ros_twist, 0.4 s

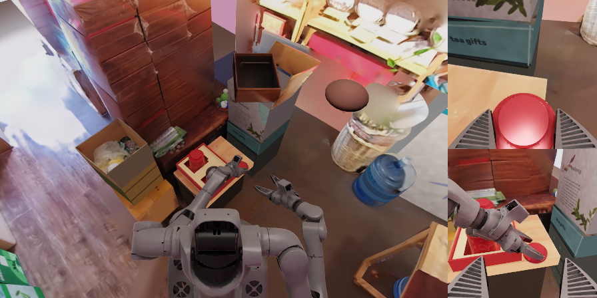R 382 -236 253, 73 47 -50, 53 -85 0, 100. L 604 -145 39, 58 -38 -72, -56 -83 -1, 82. Camera -191 -8 1383, 57 -2 -82, -1 -100 1

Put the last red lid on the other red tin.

right_twist: {linear: {x: 0.000, y: 0.000, z: 0.000}, angular: {x: 0.00, y: 0.00, z: 0.00}}
right_gripper: {position: 0.101}
left_twist: {linear: {x: 0.001, y: -0.002, z: -0.003}, angular: {x: 0.01, y: 0.01, z: 0.00}}
left_gripper: {position: 0.072}
